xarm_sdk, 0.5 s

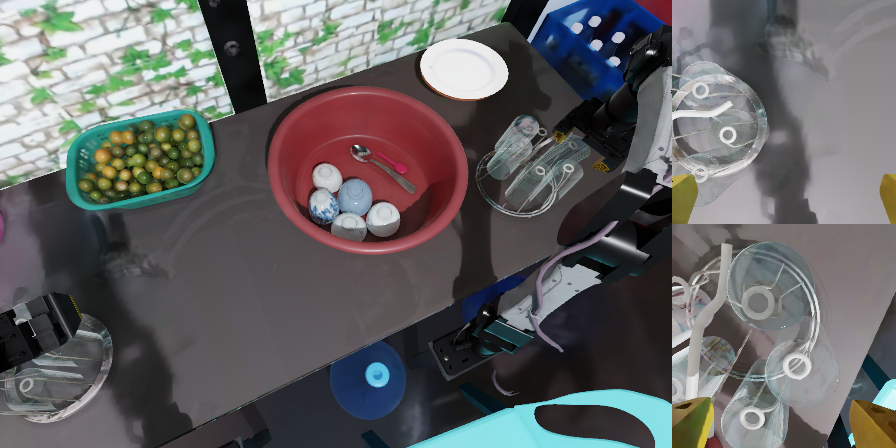R 229 -602 217, 7 -16 -99, -95 -30 -2, 70. L 279 349 308, 47 -2 -88, -1 -100 2, 94. Camera 41 4 808, 37 -17 -91, -41 -91 0
right.set_servo_cartesian([229.0, -602.2, 216.6, -178.6, -9.8, -73.0])
right.set_gripper_position(630)
left.set_servo_cartesian([278.8, 349.0, 308.2, 178.9, -28.3, 0.2])
left.set_gripper_position(850)

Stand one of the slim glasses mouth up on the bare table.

right.set_servo_cartesian([224.4, -607.0, 205.7, -179.4, -9.5, -74.7])
right.set_gripper_position(622)
